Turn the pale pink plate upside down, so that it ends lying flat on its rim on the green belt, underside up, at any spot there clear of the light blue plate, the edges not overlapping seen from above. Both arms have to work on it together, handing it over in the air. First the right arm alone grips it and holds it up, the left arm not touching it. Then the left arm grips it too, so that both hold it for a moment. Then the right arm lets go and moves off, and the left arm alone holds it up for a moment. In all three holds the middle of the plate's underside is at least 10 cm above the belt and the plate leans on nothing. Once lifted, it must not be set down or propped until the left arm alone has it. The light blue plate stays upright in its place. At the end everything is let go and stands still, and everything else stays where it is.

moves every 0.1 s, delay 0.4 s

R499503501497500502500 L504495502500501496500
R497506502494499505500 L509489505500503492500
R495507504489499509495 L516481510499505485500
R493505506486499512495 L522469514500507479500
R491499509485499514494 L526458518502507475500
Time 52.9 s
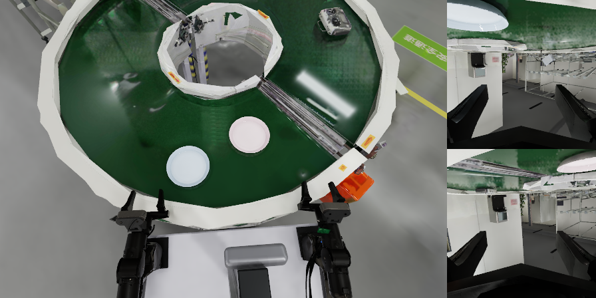C568 R582692299501516599400494502086 L434695295497521598400502497086

R490495511486499514500 L528451521503507474500
R489494513486500515494 L530452523502506474494
R488493515485500515500 L531454524501506474494
R487494517485501515494 L533457525500506474494
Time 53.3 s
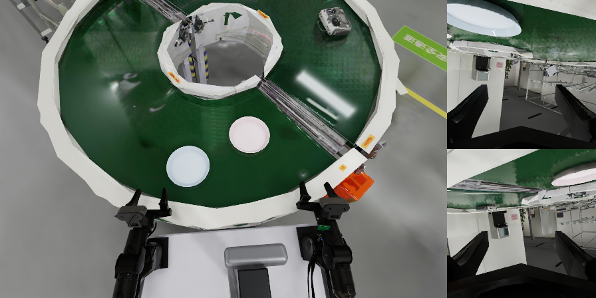C568 R580697300498529596401485502081 L439696297505527596401515501086

R486494519485501515500 L535459526499506474500
R485495522485502515494 L537461527498506474500
R484496524485502515495 L539463527498505474500
R489496517490501510500 L527467520500504481500
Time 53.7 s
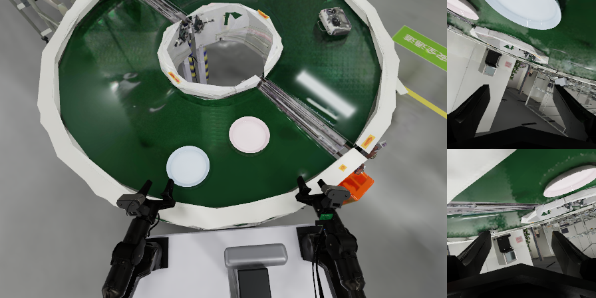C568 R576696303492545589405470506074 L448688303519528594408539507081

R488497518490501510495 L529469519500504482500
R485499521488501510500 L534470520499505481500
R487497518491501508500 L530471517501505484500
R485499519490501509500 L534471518501505483494
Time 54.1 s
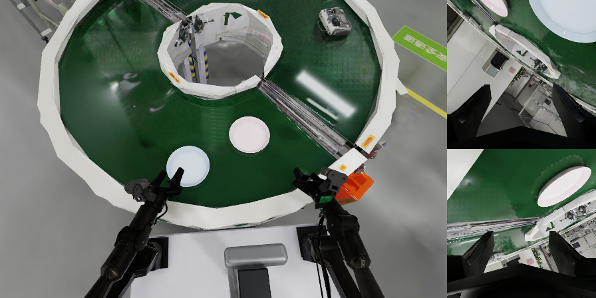C568 R572696310486559580411458515068 L459683310530529591421562506079

R483501521489502510500 L539473518499506482494
R485500518490501509500 L535472516500505484500
R483501520490502510492 L537473515500504483500
R481504522489502510492 L541474515499505482500
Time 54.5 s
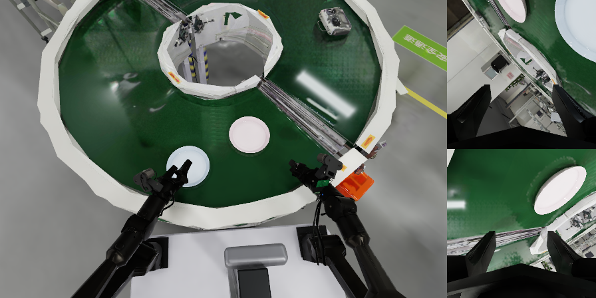C568 R568697316482567572416452524064 L467683315537531588432574502078

R482503520490502509495 L537474514500504483500
R480504520490502510495 L538475514498503481500
R478506521489502510495 L543477512498504482500
R479505519489501510500 L540476511499504483500
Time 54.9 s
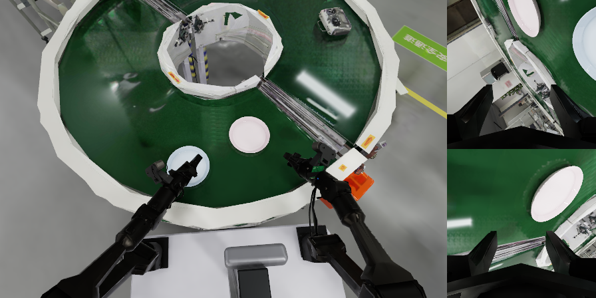C568 R563700323478574564421448533058 L477684319545533583442582498074

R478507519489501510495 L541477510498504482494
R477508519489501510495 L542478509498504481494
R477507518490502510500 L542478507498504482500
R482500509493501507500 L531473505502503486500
